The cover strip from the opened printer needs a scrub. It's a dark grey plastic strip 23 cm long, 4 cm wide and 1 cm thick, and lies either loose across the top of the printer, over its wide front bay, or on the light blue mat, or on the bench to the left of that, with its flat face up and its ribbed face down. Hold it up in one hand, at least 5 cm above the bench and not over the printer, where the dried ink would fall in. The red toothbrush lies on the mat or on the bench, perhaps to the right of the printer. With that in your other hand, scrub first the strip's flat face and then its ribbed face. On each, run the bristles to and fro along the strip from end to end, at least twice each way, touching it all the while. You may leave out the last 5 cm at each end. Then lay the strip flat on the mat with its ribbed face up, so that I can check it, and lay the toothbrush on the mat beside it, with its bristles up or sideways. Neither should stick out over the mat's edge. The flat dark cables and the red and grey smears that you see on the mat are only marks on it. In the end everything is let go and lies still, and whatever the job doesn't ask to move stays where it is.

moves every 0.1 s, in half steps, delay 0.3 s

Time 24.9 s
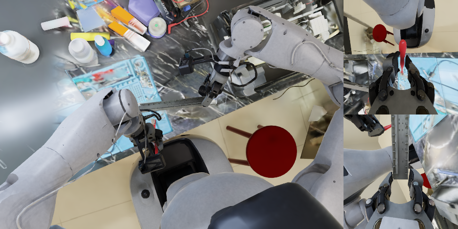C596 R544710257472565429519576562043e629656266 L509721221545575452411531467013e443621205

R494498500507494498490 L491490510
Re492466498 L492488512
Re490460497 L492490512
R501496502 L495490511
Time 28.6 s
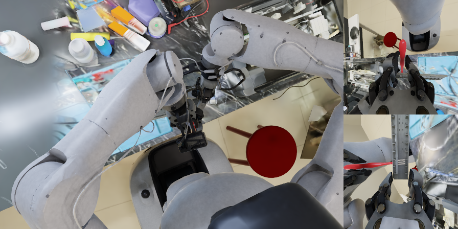C596 R541711256487574434510567574043e617640269 L538697235546569444411534469013e462616216

L435528488
L431530486
L432530484
L432528484
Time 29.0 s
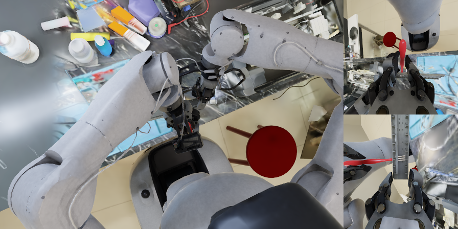C596 R541711256487574434510567574043e617640269 L532699234545570445411534470013e460616215

L432528484
L432528484e457516477
L430530484e459516478
L434528483
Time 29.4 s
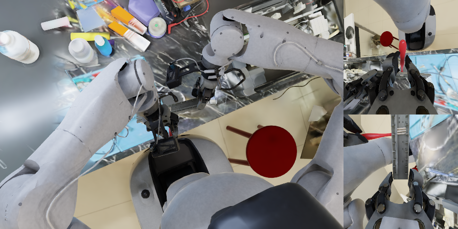C596 R541710256487574434510567574043e617639269 L517705231545570445411534470013e452618210

L444524486
L456520487
L490504497
L522492504
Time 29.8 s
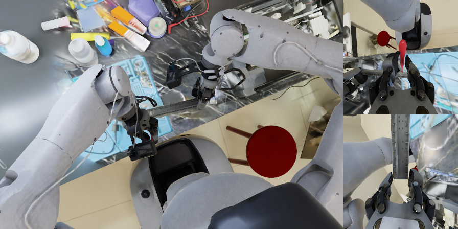C596 R541710256487574434510567574043e617639269 L505710229545570445411534470013e446620207

L551480511
L562474516
L566472517
L565472519
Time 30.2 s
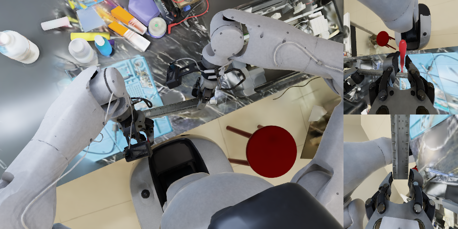C596 R541710256487574434510567574043e617639269 L505710228546569444411534469013e445620207

L566472517
L566472517
L566474517
L568474517
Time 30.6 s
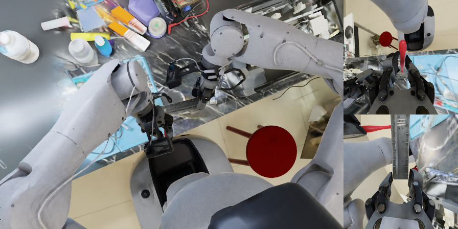C596 R541710256487574434510567574043e617639269 L520704231546569444411534469013e453618211

L566474517
L554478514
L544482513
L507498504
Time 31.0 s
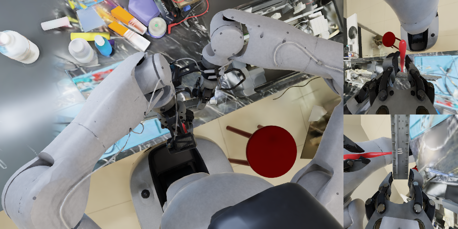C596 R541710256487574434510567574043e617639269 L533698234546569444411534469013e460617215

L476510497
L446522491
L435526488
L431526486
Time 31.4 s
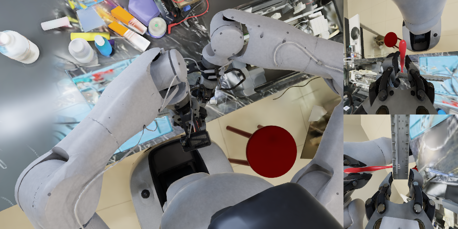C596 R541710256487574434510567574043e617639269 L537697235546569444411534470013e463617216

L432526484
L431528486
L431528486
L435526488
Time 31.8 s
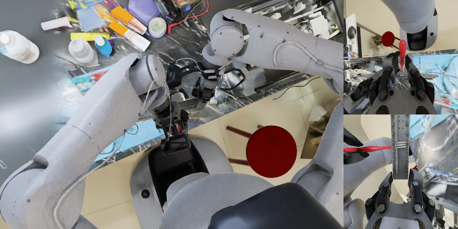C596 R541710256487574434510567574043e617639269 L523702233545570445411534470013e455618212

L445522488
L455518489
L463514491
L471512494
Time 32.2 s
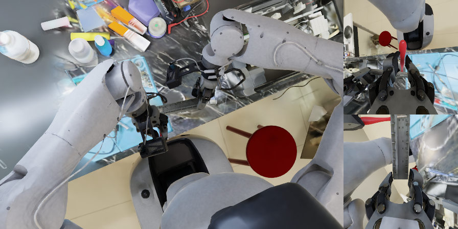C596 R541710256487574434510567574043e617639269 L510707231545570445411534470013e449619209

L479510494
L483508495
L483508495
L485508496
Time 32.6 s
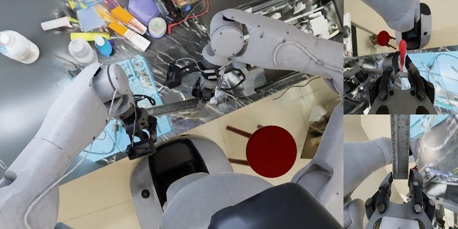C596 R541710256487574434510567574043e617639269 L505709229546570445411534470013e446620207

L485508496
L487506496e504492499
L487506496e506490500
L490504499
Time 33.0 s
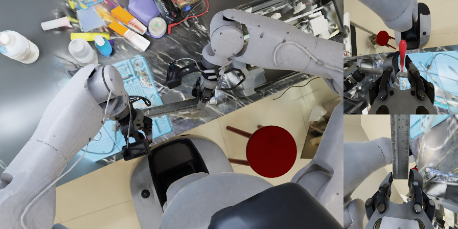C596 R541710256487574434510567574043e617639269 L502710229545570445411534470013e445620206

L496502501
hold
hold
hold
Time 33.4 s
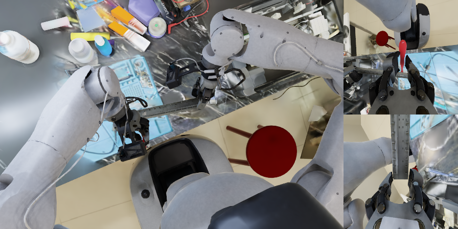C596 R541710256487574434510567574043e617639269 L500711228546569444411534470013e445619206

hold
L513520483
L525538464
R496502507501510504490 L516516473495490488490
R490504514504520509490e524478490 L499486498495480476490
R491502518503526511490e531476488 L488472519498472472490
R494500519504524509490 L487470523497470474490
